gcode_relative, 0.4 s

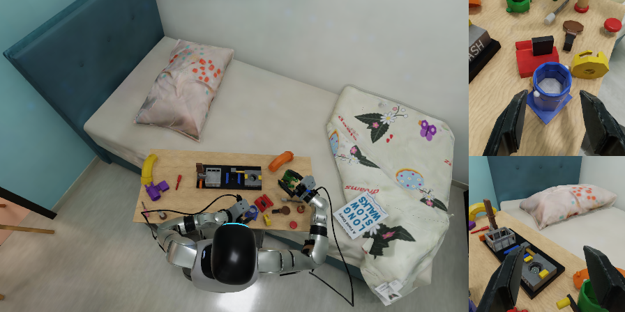R 333 -214 289, 67 74 0, 74 -67 0, 60. L 218 -81 150, 40 -77 -49, -89 -46 1, 53. Camera -105 -14 1226, 48 1 -87, 6 -100 2

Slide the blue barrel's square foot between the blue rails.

T2 G91 G1 X9.6 Y-15.8 Z-10.6 A0.0 B-0.5 C0.3 S13.5
